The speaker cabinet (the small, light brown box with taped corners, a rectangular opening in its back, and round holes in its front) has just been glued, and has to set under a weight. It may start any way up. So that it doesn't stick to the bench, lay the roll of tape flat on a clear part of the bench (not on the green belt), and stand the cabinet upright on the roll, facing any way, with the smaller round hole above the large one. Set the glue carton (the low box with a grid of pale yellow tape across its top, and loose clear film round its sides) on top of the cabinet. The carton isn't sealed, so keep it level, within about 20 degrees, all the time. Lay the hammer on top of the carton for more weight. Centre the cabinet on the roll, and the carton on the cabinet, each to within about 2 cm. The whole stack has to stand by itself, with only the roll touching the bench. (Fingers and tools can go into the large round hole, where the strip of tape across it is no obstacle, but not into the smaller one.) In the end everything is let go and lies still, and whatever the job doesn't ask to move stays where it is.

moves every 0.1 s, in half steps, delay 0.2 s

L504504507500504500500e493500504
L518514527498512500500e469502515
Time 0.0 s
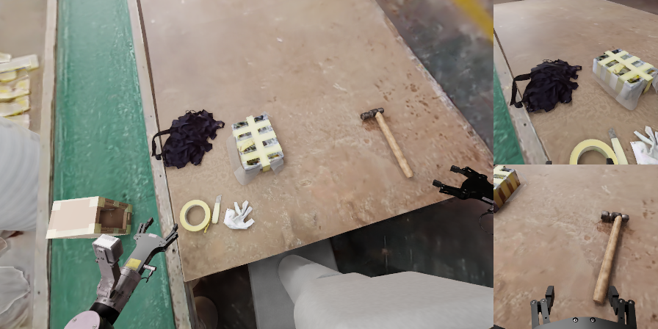C570 R642653292454556568583502555071e653606170 L435653259519556581597500477071e472620146

L536526552496524499500e438504534
L551538568492536500500e413500550
L557550570486544505500e397490567
L551560560481546510500e389478579
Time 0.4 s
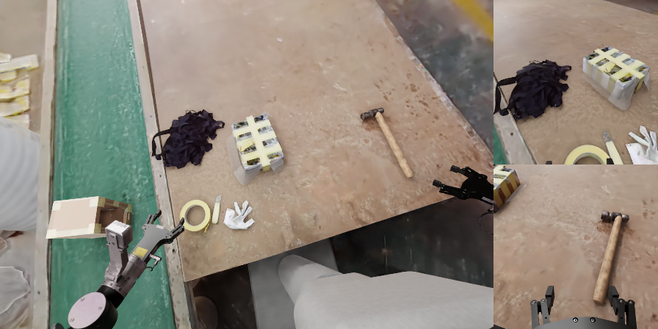C570 R642653292454556568583502555071e653606170 L441658268531558575593499462071e462619152

L534566544475546516500e392462586
L508568525471542524500e399446588
L480562507470536530500e413434585
L452554492471530532500e430430575
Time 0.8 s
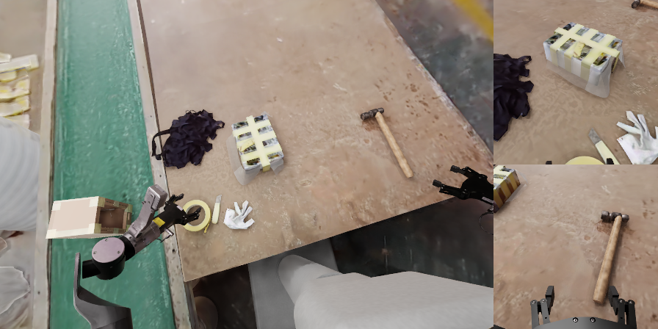C570 R642653292454556568583502555071e653606170 L449672277545573551576499435071e442612167

L436538484474524529500e447432563
L438522482480516524500e464444547
L455510489487508517500e481464526
L481504495496502507500e493486511
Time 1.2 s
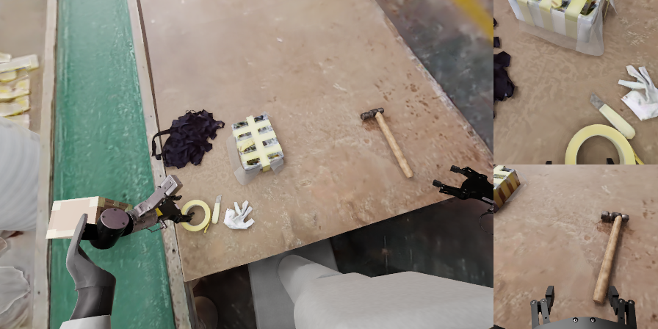C570 R642653292454556568583502555071e653606170 L438681275535589529564500423071e430601179

L496500499
hold
hold
hold
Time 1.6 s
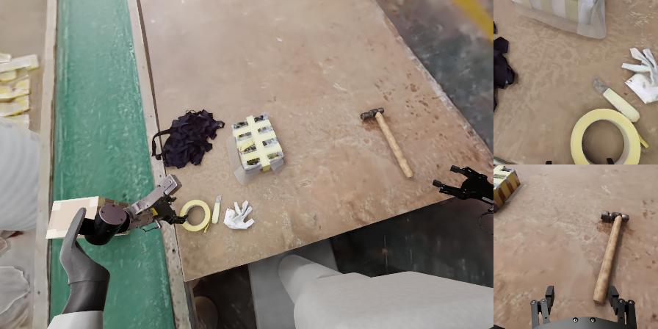C570 R642653292454556568583502555071e653606170 L436681274533590527563500422071e428598182

L503510505500502500485
L508520510498502500485
L505520512498500500490
L505518514500500502492
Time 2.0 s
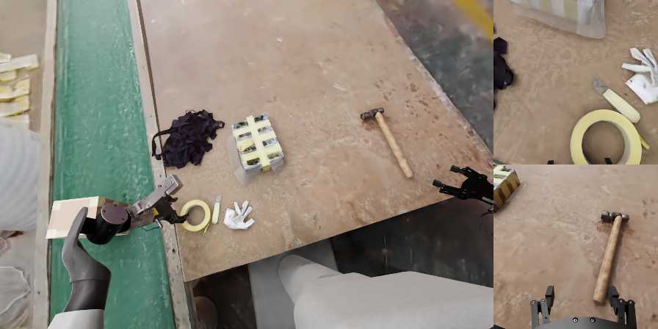C570 R642653292454556568583502555071e653606170 L437683274534591526562499422058e428598183

L507524512502500500493
L508518508500500498495
L507520506
L508522508
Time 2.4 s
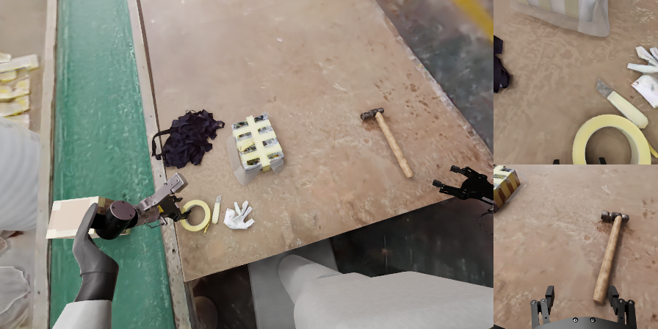C570 R642653292454556568583502555071e653606170 L438687277533591526562500422050e428602185

L509516506
L507514506
L505518505e502508507
L505514503500500500460
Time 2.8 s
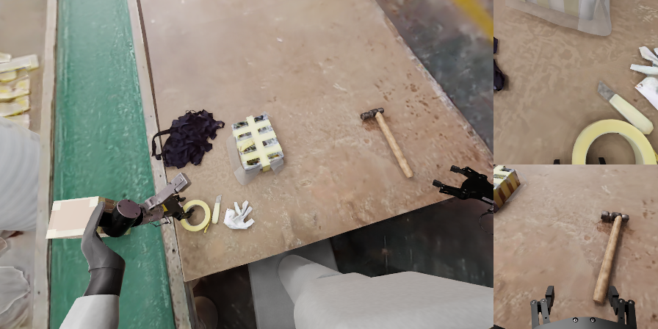C570 R642653292454556568583502555071e653606170 L439691278533591526562500422050e429604187

L501504502500500500460
L500500502502500500462
L500500502502500500480
L500502500500500500480
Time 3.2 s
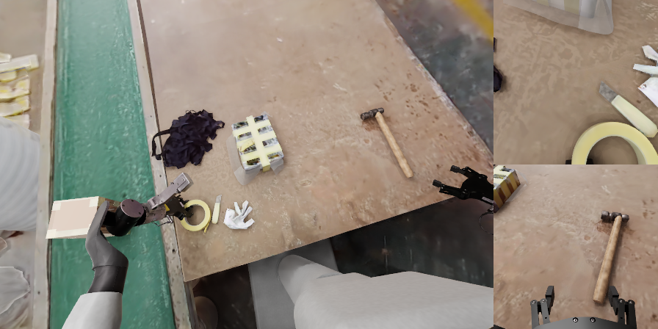C570 R642653292454556568583502555071e653606170 L440692278533591526562500422020e429605187

L500502500500500500480
L500484500
L500468500
L507442504
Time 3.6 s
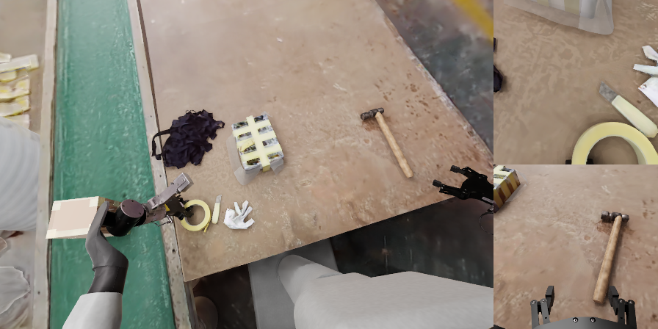C570 R642653292454556568583502555071e653606170 L440692278533591526563500422020e429604187

L517426506
L538426514
L555432520
L566434523
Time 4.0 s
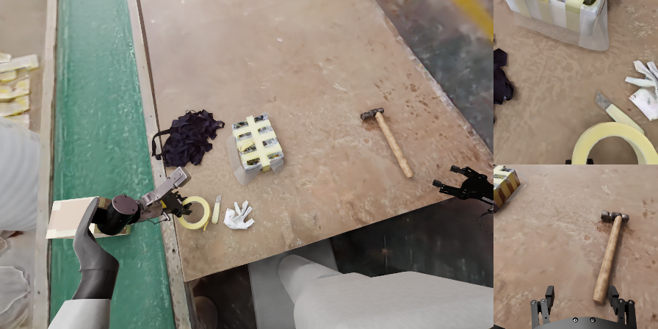C570 R642653292454556568583502555071e653606170 L443678280533591526563500422020e427598187

L567432529
L569434530
L571432530
L558444525
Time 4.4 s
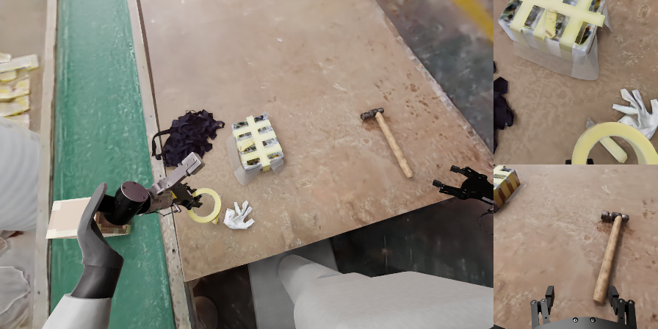C570 R642653292454556568583502555071e653606170 L456666285533591526563499422020e426597189

L545458519
L524478510e497496514
L511490505e497490505
hold
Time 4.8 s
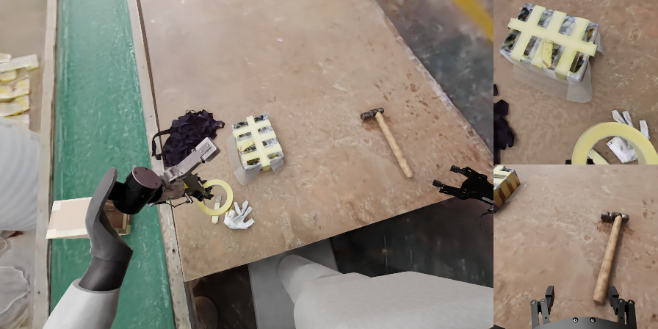C570 R642653292454556568583502555071e653606170 L465658288534590526563499422020e426598194

hold
hold
L503500503e500502502
L516504510501498494490e502510507
L532512520503494486490e505522512
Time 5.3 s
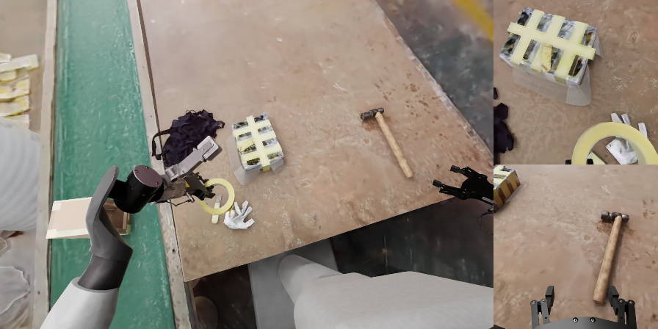C570 R642653292454556568583502555071e653606170 L465658288533591526562500422020e426598195

L548518531502494482490e509534521
L564522539501494478490e513542532
L584522550502492474490e516546541
L600522554503492472490e522548551
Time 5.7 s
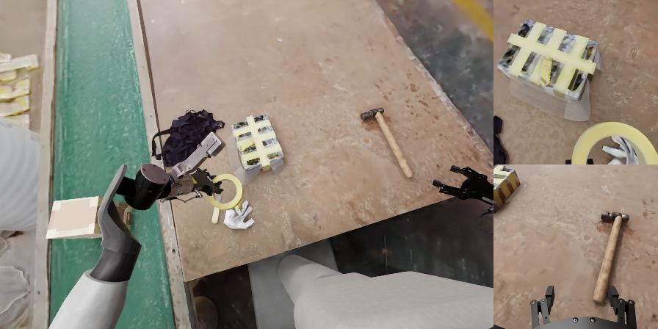C570 R642653292454556568583502555071e653606170 L475661294543585530565494425020e428604199

L616520556501496471490e528548563
L630518557499498473490e532544576
L642514558498500477490e538538588
L650512552496502483490e544528596
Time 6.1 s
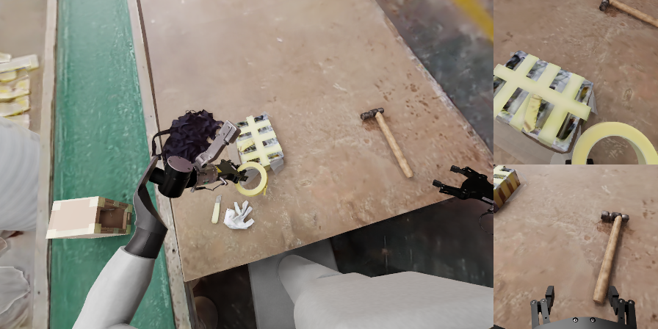C570 R642653292454556568583502555071e653606170 L498666306557575533567480428020e433612211

L652512542495506488490e548516603
L649512531493508496490e552502606
L638514524495510505490e556488607
L626518517497512512490e559476603
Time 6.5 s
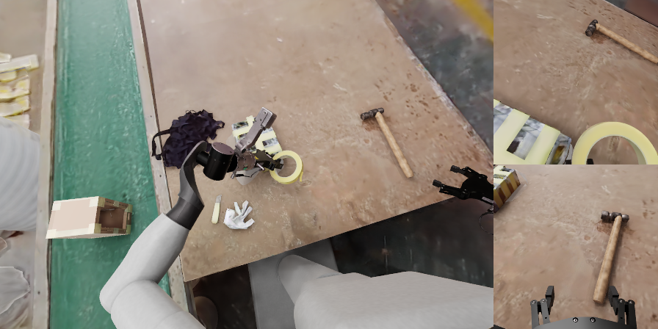C570 R642653292454556568583502555071e653606170 L528669315564571528564471428020e442616230

L607522510498510518490e560466598
L582524508500510525490e560458587
L559524511503510528490e559452579
L538524514505506530490e555448568
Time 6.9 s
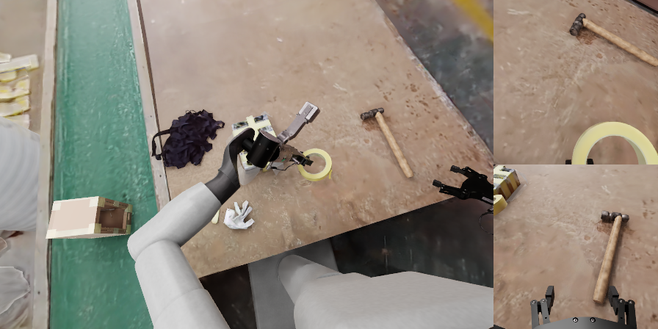C570 R642653292454556568583502555071e653606170 L550674317557579523562477425020e454610249

L518520517507504531490e552450556
L508516518508504527490e545454544
L499512518507504522490e537460534
L496506516506502518490e527470523
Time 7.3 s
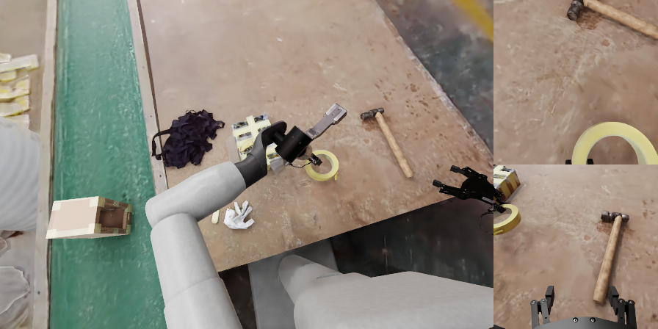C570 R642653292454556568583502555071e653606170 L554679320540588524563492423020e464601261

L498502510505502512490e517482513
Le507492506
hold
hold
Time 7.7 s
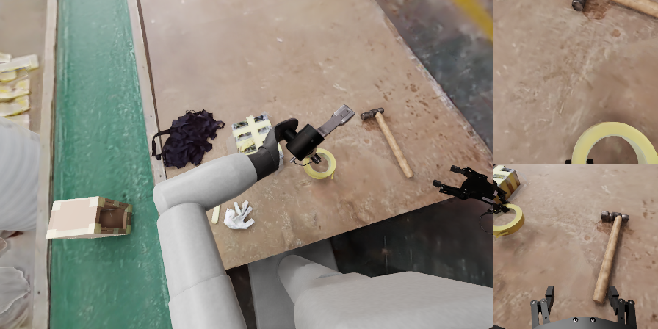C570 R642653292454556568583502555071e653606170 L554680322533591527563500422020e468597264

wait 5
L500508500
L500518500
L500524498
L501524496
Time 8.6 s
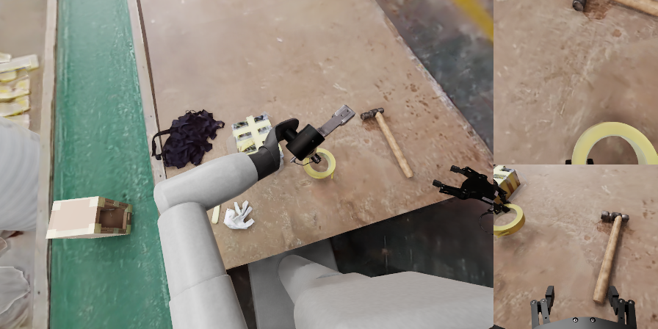C570 R642653292454556568583502555071e653606170 L554681323533590527563501422020e468597265

L501520496
L501518496
L501516496498500500490
L501516496
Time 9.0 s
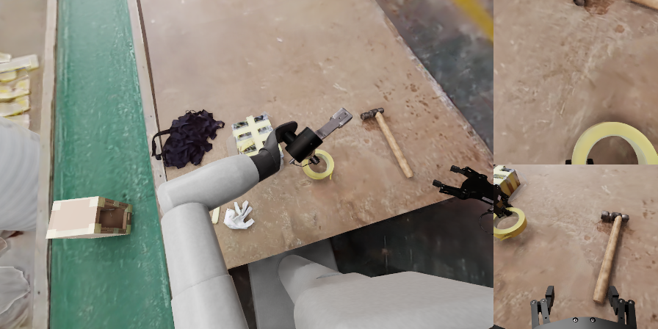C570 R642653292454556568583502555071e653606170 L554685323533591527563501422020e469598265

L501514496
L501514496
L501512496
L499512496
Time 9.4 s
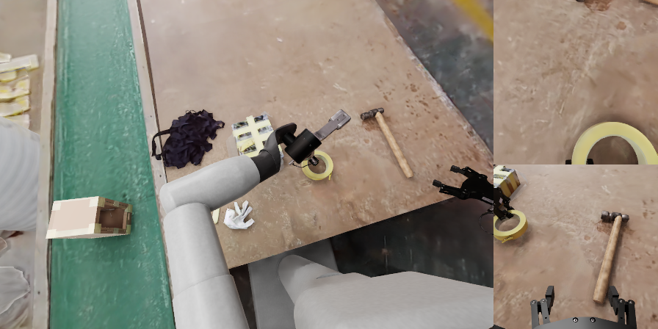C570 R642653292454556568583502555071e653606170 L554687323533591527563500422020e470599264

L501512496
L501512496
L501512494
L501510496
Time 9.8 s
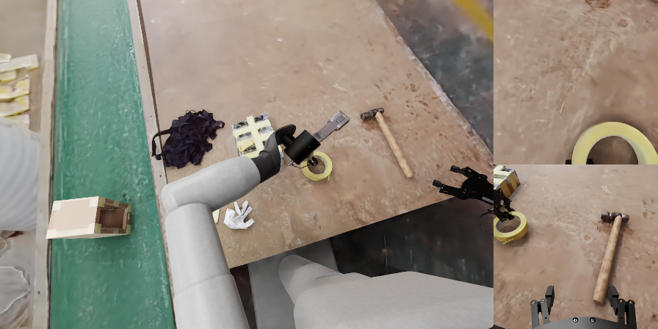C570 R642653292454556568583502555071e653606170 L554689323533591527563500422020e470600264

L501510496
L501510496
L501512496
L501512496
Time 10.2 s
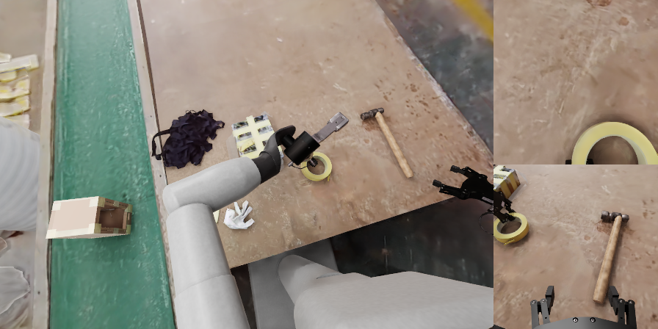C570 R642653292454556568583502555071e653606170 L554690323533591527563500422020e471601264

L501512496
L501508494
L501504496
L501504496
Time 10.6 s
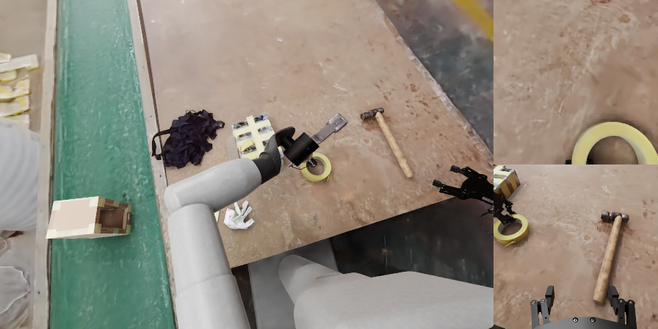C570 R642653292454556568583502555071e653606170 L554692323533591527563500422020e471601264

L501502496
L501502496
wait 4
L502498500498500500530
L502494500498500500530
L499492504500500498525
L499492506502500499507
L488470497502498500505
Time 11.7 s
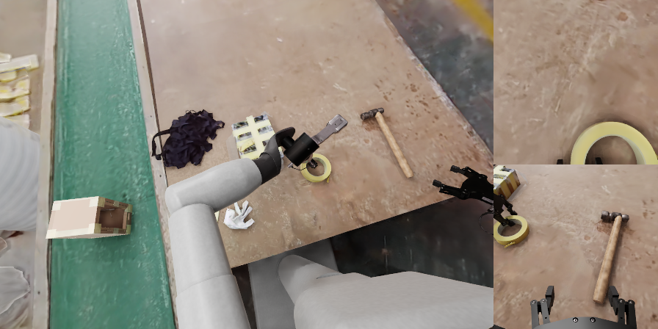C570 R642653292454556568583502555071e653606170 L554691322534591525562499422048e471601264

L480446491
L473418491502500499513
L468402490502500499511
L448404485508498494514
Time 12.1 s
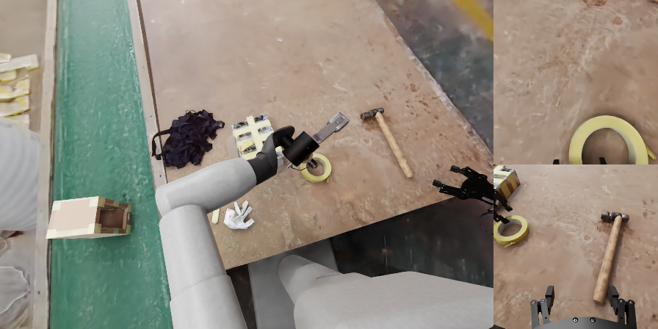C570 R642653292454556568583502555071e653606170 L551683319533591525562499422056e464597262

L431412479511500488509
L414426472511498488506e398452431
L412430474514498487500e403454418
L408436471512498486500
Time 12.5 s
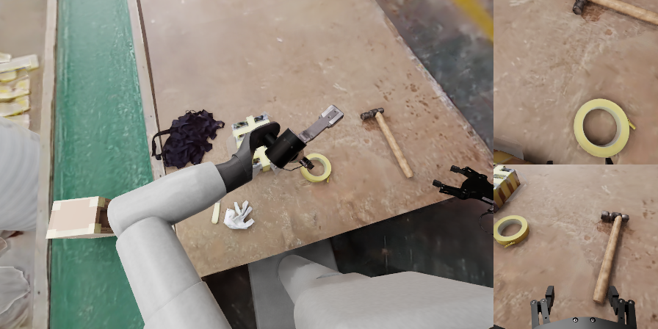C570 R642653292454556568583502555071e653606170 L539665314540587531563499422069e448590252

L406436470512498486500
L408436471514498487500
L409436469512498486500
L417442471509498488500
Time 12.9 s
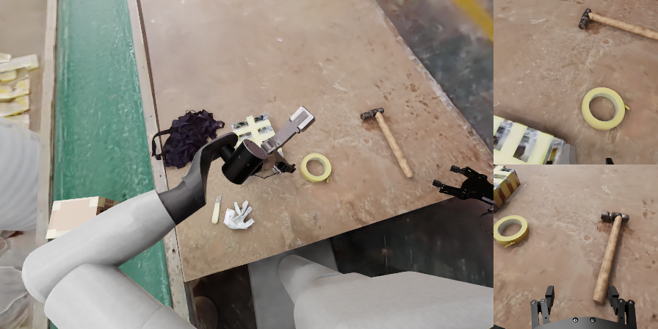C570 R642653292454556568583502555071e653606170 L521652307548579538562499422069e431583233

L425448479511496490500
L457470489507496496500
L484490498
hold
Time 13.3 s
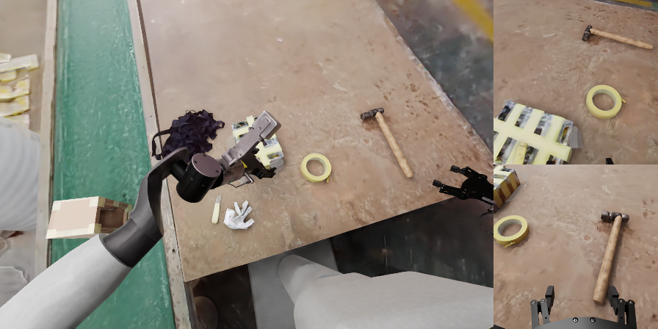C570 R642653292454556568583502555071e653606170 L507642302553573543563500422069e424579215

L497498503
L497498503
L497498503
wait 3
L498502501e500500500
L499506506501502502500e501504504
L499508510505502505500e502510509
L503512513506502508500e503514513
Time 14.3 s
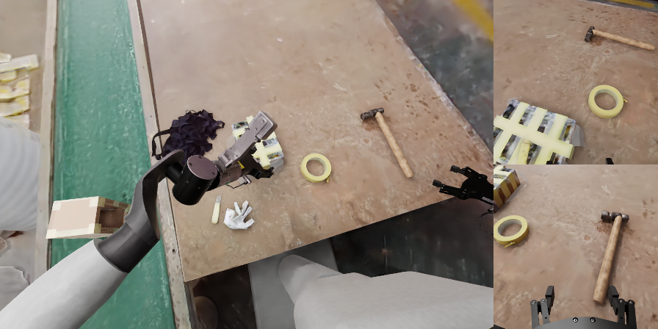C570 R642653292454556568583502555071e653606170 L507642303552573544563501422069e424580214

L503518519510504511500e504520517
L506520524513504514500e505526520
L505520528515502514500e507534520
L508518533517502513500e510540519
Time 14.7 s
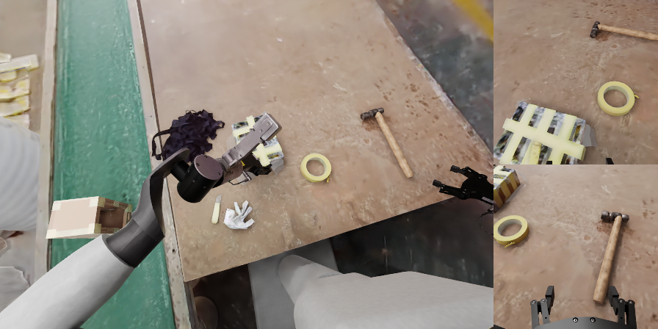C570 R642653292454556568583502555071e653606170 L506645308546574549561513422069e425583216

L507516537518500511500e512546517
L506514541520498511500e515554516
L503510546522494512500e518562511
L498508547524490510500e519568505
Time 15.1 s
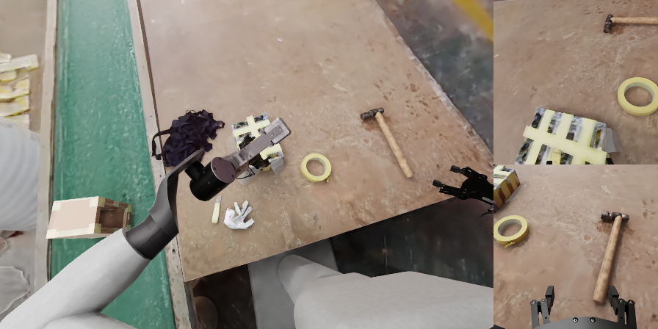C570 R642653292454556568583502555071e653606170 L506647317538570560559532426069e427592219

L489506545525488508500e522570495
L475506541523482508500e524574485
L457506541523476508500e529578476
L440508532523472508500e532578465
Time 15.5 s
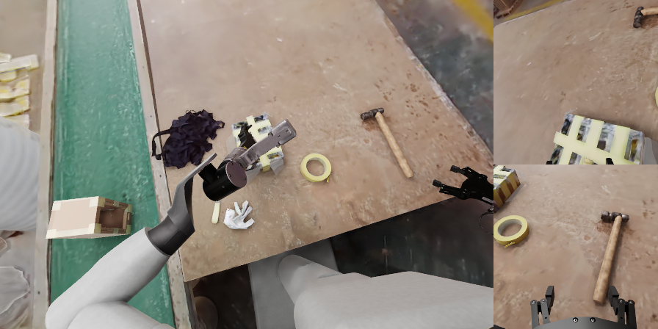C570 R642653292454556568583502555071e653606170 L502647327525559577562551440069e431606218

L417514520522466510500e533574453
L397520507518462511500e537570443
L377528490513458514500e539566434
L359532469512454517500e542558424
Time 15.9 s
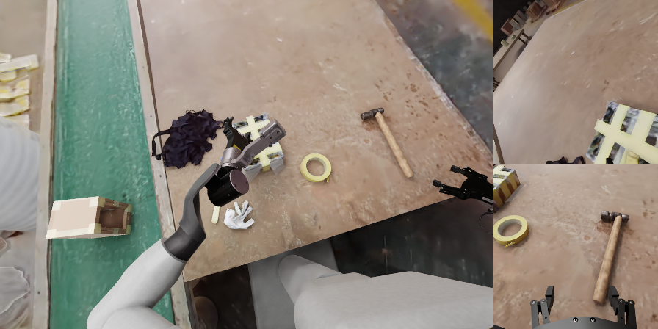C570 R642653292454556568583502555071e653606170 L484647334500545589567566467069e438620210

L346540447507452520500e544550416
L340544423502452523500e543540412
L335540401499452527500e543528410
L338538383495452530500e543518410
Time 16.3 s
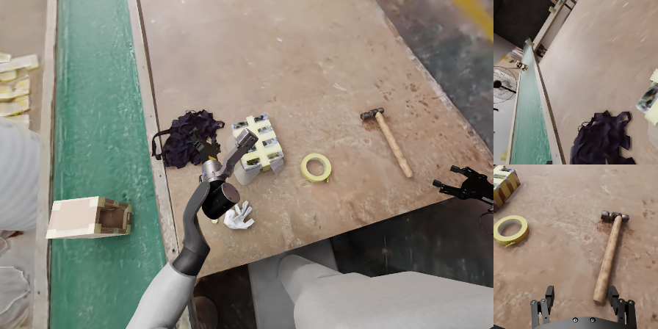C570 R642653292454556568583502555071e653606170 L452651325463533586561579496069e446630195

L347532369492454533500e543510412
L360522360489458534500e540500413
L374514353487462534500e539494417
L392504357485466533500e536488424
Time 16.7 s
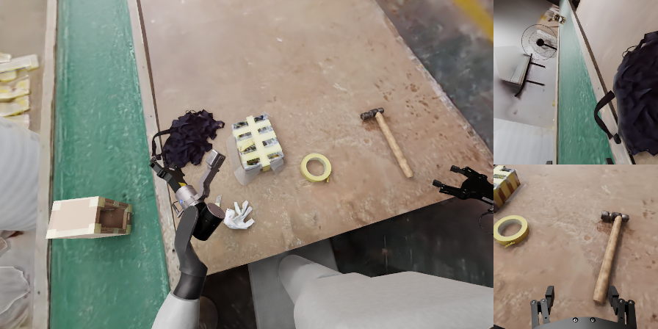C570 R642653292454556568583502555071e653606170 L420655300430522568537592509069e454633178

L408498365484470531500e533484434
L426490378484474529500e529482441
L442488395487478526500e525482451
L457488415489484520500e520484462
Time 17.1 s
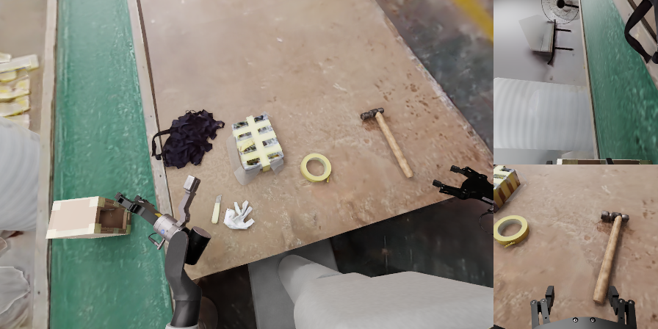C570 R642653292454556568583502555071e653606170 L400652273413507549512599506069e460630165

L471490437490490514500e516486471
L483496463494494509500e511492482
L494500484e504498493
L498502493
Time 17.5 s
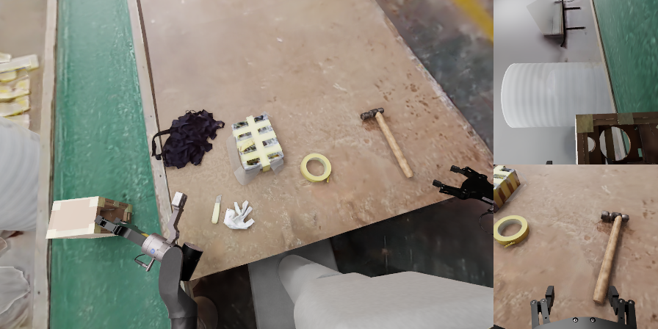C570 R642653292454556568583502555071e653606170 L394650261409500542500600500069e463628158

L499502496
L499502496
L499502496
hold
hold
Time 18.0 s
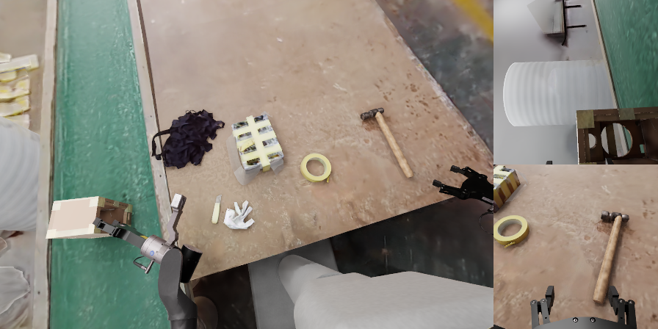C570 R642653292454556568583502555071e653606170 L393650260409500542499600500069e464627158

hold
hold
L490500506500500498490
L479500511500498498490
L476498515500498500492
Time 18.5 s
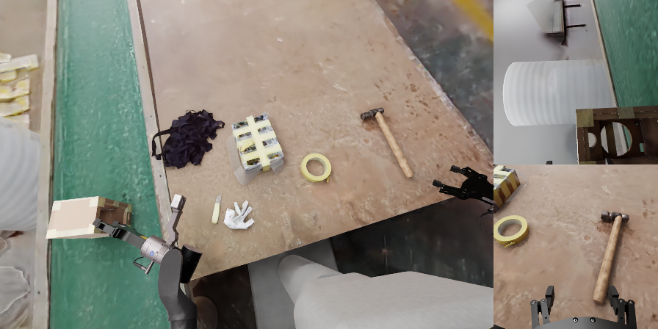C570 R642653292454556568583502555071e653606170 L393650260409501541500600500067e463628158

L476496515502500500493
L473498516502500500495e502512515
L476498513e505514514
L477498509
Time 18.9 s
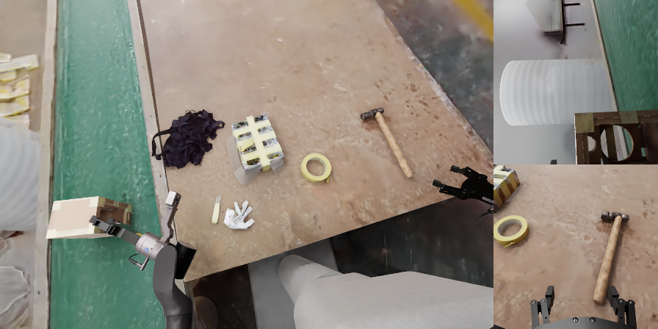C570 R642653292454556568583502555071e653606170 L388650263409500541500600500056e462629161

L474498512
L481496512
L481496512
L476498513e499510514
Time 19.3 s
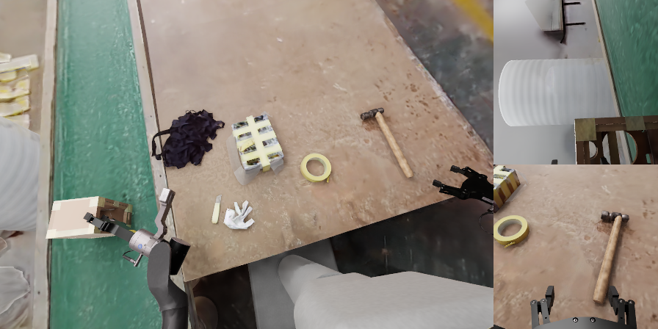C570 R642653292454556568583502555071e653606170 L384650264408500540500600500056e461630163

L481496510e503510511
L482498508
L479500509
L486498507500500500460
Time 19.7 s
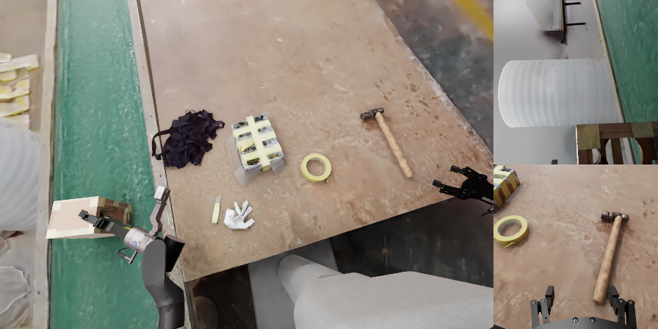C570 R642653292454556568583502555071e653606170 L380650266409500540501600500056e461631165

L495496505500500500460
L499498504500500500460
L499498504500500500475
L499496504500500502489
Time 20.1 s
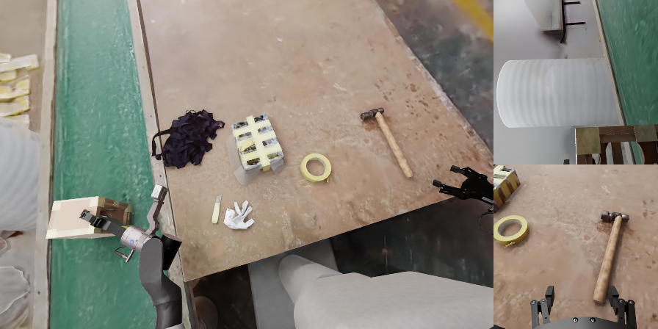C570 R642653292454556568583502555071e653606170 L378651266408501540501600500011e460631166

L499494504500500502491
L500496502500500500491
L500496502500500500491
L500478502
